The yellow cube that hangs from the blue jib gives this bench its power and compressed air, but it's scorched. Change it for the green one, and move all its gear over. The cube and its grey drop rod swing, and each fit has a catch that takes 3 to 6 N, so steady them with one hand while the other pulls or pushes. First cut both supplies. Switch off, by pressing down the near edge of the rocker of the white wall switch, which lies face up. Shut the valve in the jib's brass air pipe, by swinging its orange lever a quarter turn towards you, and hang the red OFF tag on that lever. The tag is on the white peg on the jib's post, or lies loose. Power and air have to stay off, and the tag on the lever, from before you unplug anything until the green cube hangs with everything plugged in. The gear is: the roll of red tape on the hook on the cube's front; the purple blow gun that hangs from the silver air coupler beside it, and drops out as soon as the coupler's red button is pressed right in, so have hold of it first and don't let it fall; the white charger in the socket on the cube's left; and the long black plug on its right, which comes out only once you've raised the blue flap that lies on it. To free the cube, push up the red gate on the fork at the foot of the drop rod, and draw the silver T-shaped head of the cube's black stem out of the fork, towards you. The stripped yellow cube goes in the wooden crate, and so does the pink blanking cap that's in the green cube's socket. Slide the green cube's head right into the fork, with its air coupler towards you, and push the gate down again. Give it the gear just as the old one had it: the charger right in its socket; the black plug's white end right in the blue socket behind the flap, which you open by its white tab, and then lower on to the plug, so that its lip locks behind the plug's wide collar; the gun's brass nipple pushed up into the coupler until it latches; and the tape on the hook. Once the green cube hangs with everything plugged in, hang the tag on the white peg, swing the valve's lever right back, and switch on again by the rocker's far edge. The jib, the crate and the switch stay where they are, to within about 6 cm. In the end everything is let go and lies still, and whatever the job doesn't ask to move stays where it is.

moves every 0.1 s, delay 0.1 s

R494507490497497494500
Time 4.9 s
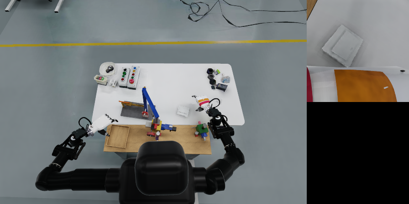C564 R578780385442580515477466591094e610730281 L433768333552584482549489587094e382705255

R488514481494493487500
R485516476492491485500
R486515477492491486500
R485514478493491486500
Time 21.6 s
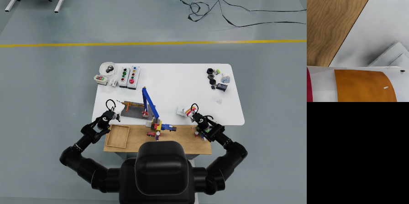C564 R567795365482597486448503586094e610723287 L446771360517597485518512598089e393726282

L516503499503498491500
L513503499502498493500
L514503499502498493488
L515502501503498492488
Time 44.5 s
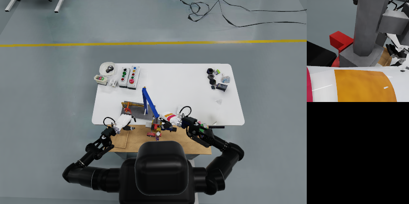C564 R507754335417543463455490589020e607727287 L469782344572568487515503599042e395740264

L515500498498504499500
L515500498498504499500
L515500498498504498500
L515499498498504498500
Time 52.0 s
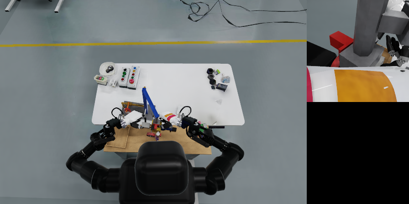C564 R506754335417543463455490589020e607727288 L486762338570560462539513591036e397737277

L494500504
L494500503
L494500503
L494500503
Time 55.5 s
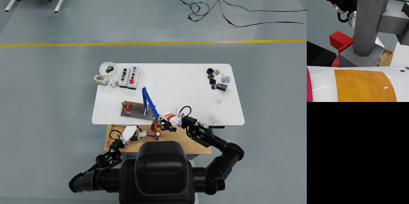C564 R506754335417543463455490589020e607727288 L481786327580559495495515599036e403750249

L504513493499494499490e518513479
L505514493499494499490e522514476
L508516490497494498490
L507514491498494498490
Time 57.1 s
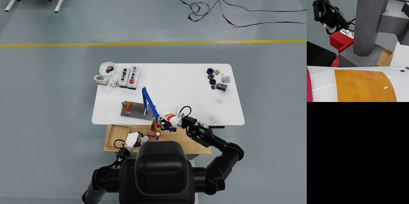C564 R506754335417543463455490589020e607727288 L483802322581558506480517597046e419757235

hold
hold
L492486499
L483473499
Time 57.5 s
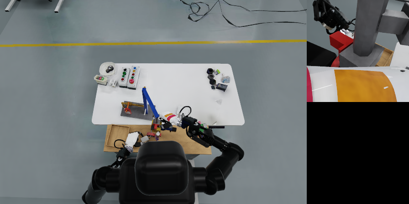C564 R506754335417543463455490589020e607727288 L482799322582558507480517596046e418756234

L487483498
L496497497
L499502498
hold
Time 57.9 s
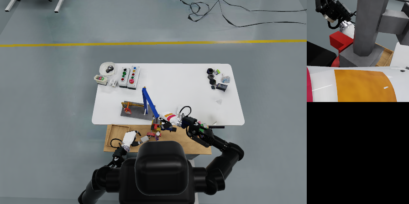C564 R506754335417543463455490589020e607727288 L479795322581558507480517597046e414754234

hold
L502489500502504493500
L505477501504507486500
L503473502506508485496
L504474501506509486500
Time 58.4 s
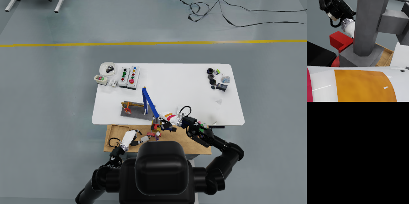C564 R506754335417543463455490589020e607727288 L482786323591542502491514599046e411752234

L502476502505509486495
L503475503506508485500
L503475504506508486495
L504475504505508486500
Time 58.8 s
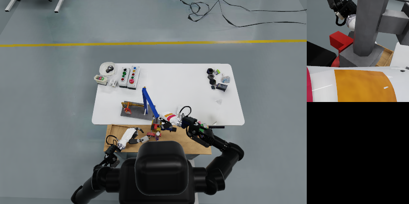C564 R506754335417543463455490589020e607727288 L484775323598521492507506600042e407750237

L504474504506509485495
L504474504506509485500
L505486503503504492500
L506496502
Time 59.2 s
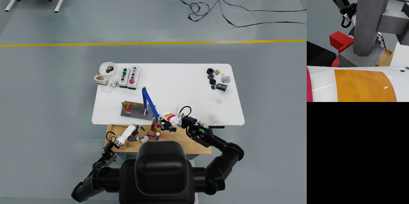C564 R506754335417543463455490589020e607727288 L486765324598503483518497598037e407751240

L507500499
L506499500
L505499500
L505498500
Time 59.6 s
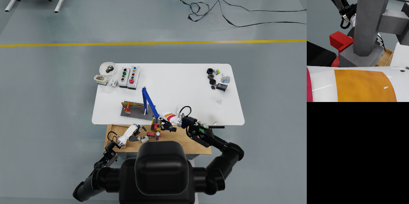C564 R506754335417543463455490589020e607727288 L488766323598503483517497598037e408752240

L504498500
L504499500
L504499500
L504499500
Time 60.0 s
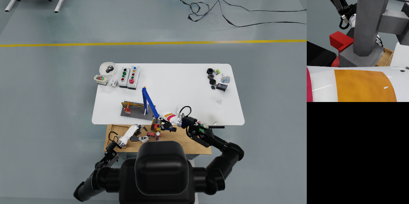C564 R506754335417543463455490589020e607727288 L489766323598503483517497598037e408752240

L504499500
L505499501
L505499501
L504498500
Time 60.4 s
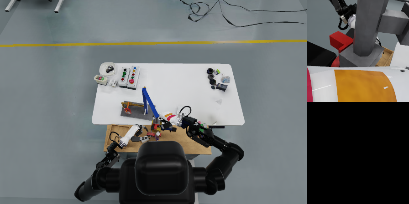C564 R506754335417543463455490589020e607727288 L491766323598503483517497598037e409753241

L504499500
L504499500
L503499501
L501499501501500500472
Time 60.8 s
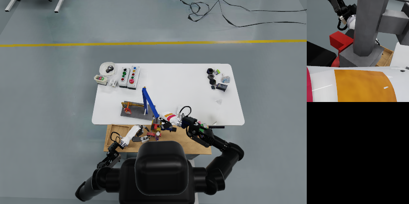C564 R506754335417543463455490589020e607727288 L493766323598503483517497598037e410754241

L501499501501500500472
L500499500500500500493
L500499501500500500493
L500499500500500500493
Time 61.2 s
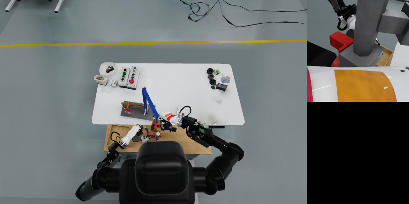C564 R506754335417543463455490589020e607727288 L493766323598503483518497598017e410754241

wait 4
L500495500
L500490500
L500492495
L499496492
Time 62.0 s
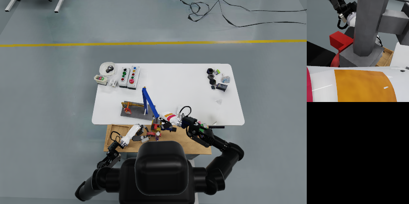C564 R506754335417543463455490589020e607727288 L493763322598503483517497598017e410753241

L498499493
L498499494
L499499493
L499498494
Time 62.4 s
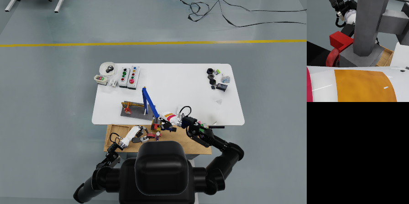C564 R506754335417543463455490589020e607727288 L492762319598503483518497598017e409752238

L499499495
L498499495
L498500495
L499500496
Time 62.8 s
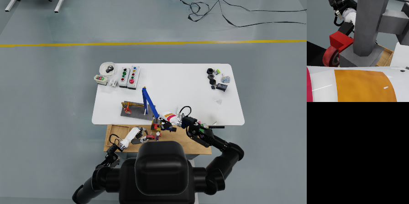C564 R506754335417543463455490589020e607727288 L492762317598503482518497598017e408751236

L499500496
L499500496
L499500497
L499500497
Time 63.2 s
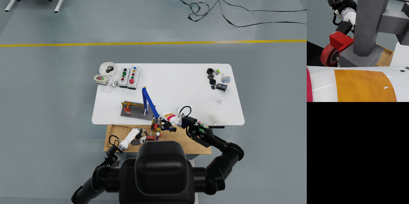C564 R506754335417543463455490589020e607727288 L492762316598503482518497598017e408750235

L499499496
L499499496
L499500496
L499500496
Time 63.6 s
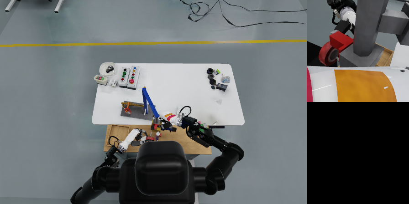C564 R506754335417543463455490589020e607727288 L491761314598503483518497598017e407749234

L499500496
L500500498
hold
hold
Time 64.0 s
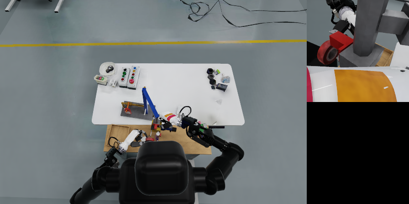C564 R506754335417543463455490589020e607727288 L491761313598503483518497598017e406748233

hold
L494502499501500502490
L489505499501501505490
L487507499501501507490
L487507498501501507490
L487507497501501506490
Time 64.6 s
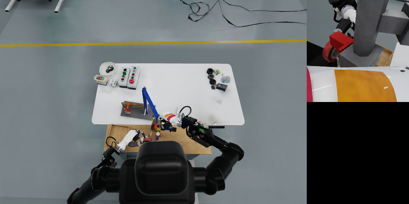C564 R506754335417543463455490589020e607727288 L486763313598512482518496598017e404745233

L487507497501501506490
L492510502501501507490
L498511507501501508490
L500511510501501507490
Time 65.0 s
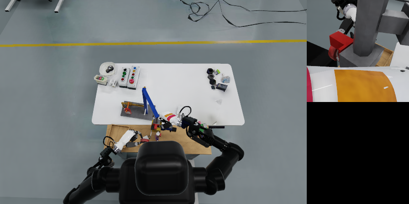C564 R506754335417543463455490589020e607727288 L483767314596521481520497598017e401743234

L500510510501501507490
L500511510501501507490
L500507507501501505490
L502506508501501504490
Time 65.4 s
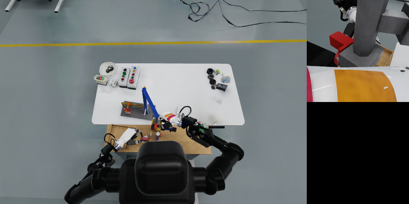C564 R506754335417543463455490589020e607727288 L483771317593530481521498598017e401745237

L504508510500501505490
L505508512501500505490
L505507512502500504490
L505508511501501504490
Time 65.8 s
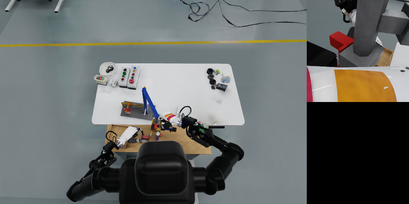C564 R506754335417543463455490589020e607727288 L484775321591537480522498598017e402747242

L505508512500501505490
L505508512501500505490
L504505509501500503490
L504506509501501503490
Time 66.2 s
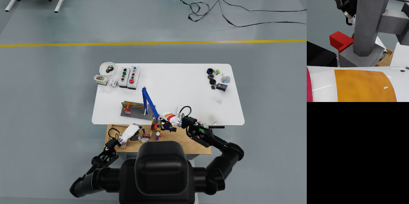C564 R506754335417543463455490589020e607727288 L486778325588543480523499597017e404750247

L504508510501501505490
L505508512501500505490
L506507512501501505490
L505508512501501505490
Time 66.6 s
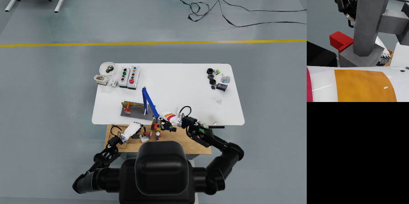C564 R506754335417543463455490589020e607727288 L488782329584550479524500597017e406752251

L505508512501500505490
L505508511500500505490
L505505509501501503490
L504505509501501503490
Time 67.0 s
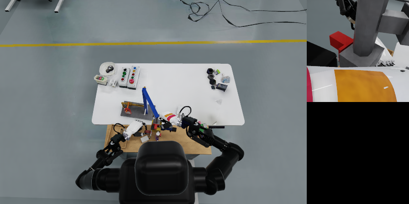C564 R506754335417543463455490589020e607727288 L489785333581556479524500597017e408754256

L505507510501501504490
L505508512501501505490
L505508512501500505490
L506508512501500505490
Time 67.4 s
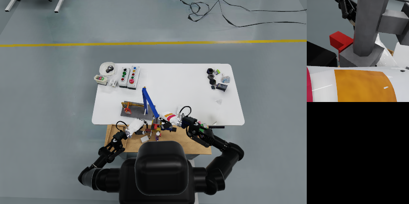C564 R506754335417543463455490589020e607727288 L491788338576561480525501597017e410755261

L506508511500501505490
L506507512501501505490
L504505509501500503490
L503507504
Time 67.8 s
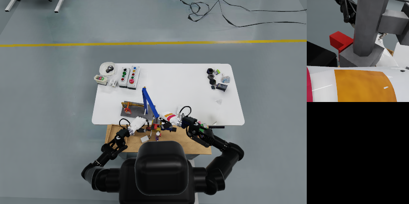C564 R506754335417543463455490589020e607727288 L493791342572566480526502597017e413756265

L501511501
L501512500
L500510500
L500507499
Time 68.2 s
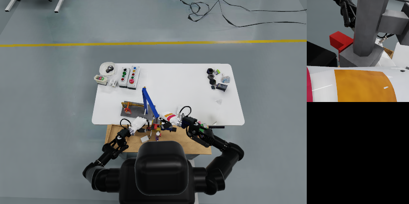C564 R506754335417543463455490589020e607727288 L493795342572566480526502597017e414757265

L501506499
L501504500500501500521
L500502500500500500521
L500501500500500500512
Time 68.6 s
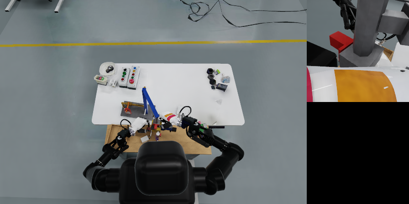C564 R506754335417543463455490589020e607727288 L493797342572566480526502597027e414757265

hold
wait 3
L492486503
L485471505
L488479505
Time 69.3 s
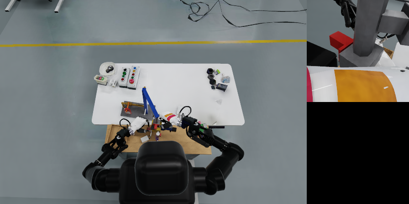C564 R506754335417543463455490589020e607727288 L490791343573566479526502597028e413756265

L496495501
hold
hold
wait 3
R500500500500500500522
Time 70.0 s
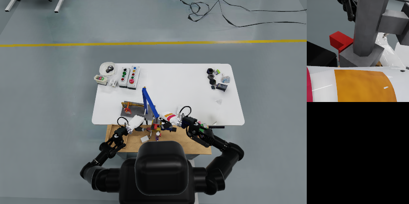C564 R506754335417543463455490589020e607727288 L489790343572566479526502597028e411755266

R500500500500500500522
R500500500500500500512
hold
hold
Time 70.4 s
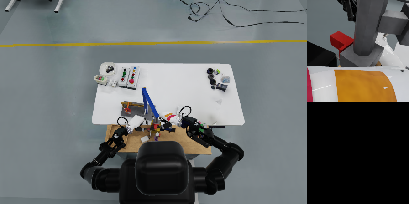C564 R506753336417543463455489589031e607727288 L489790343572566479526502597028e411755266

hold
hold
R513494505
R525488510
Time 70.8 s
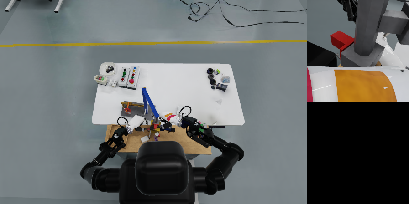C564 R508752336417542462454490588032e608726286 L489790343572566479526502597028e411755266

R534490514499504502500
R535493512496507506500
R536497511494509507500
R537499510494509507500
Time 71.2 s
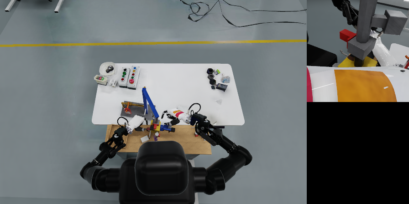C564 R521748341412534467462490592032e615721280 L489790343572566479526502597028e411755266

R538501509494509507500
R535502508495508507500
R529513500497506507500
R526524492498506508500
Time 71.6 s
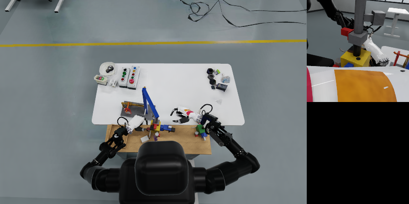C564 R534748343406522475472491596032e619719271 L489790343572566479526502597028e411755266

R526530488497506509500
R516519492497504505500
R516519493498504505500
R520521491499504508500
